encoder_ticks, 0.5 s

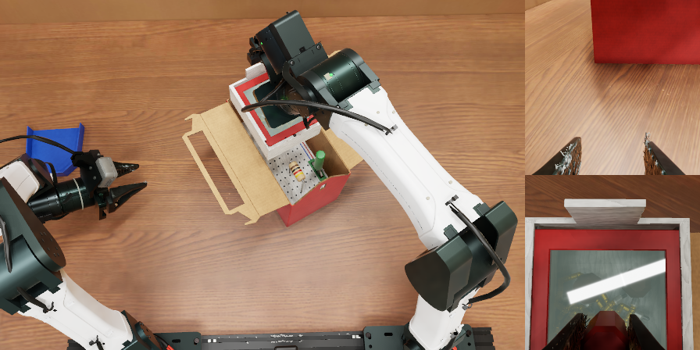R joints 33 111 111 -62 2 4, 403 2 237, 42 23 -88, 47 -88 -1, 22. L joints 33 115 63 -58 68 112, 320 272 98, 39 -85 -35, -91 -42 1, 39. Camera 29 36 910, 33 -1 -94, -3 -100 0
2423,3313,3312,1346,2068,2099,22,2422,3358,2760,1385,2821,3322,39

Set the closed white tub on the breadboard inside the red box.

2418,3289,3197,1432,2066,2091,0,2422,3358,2760,1385,2821,3322,40
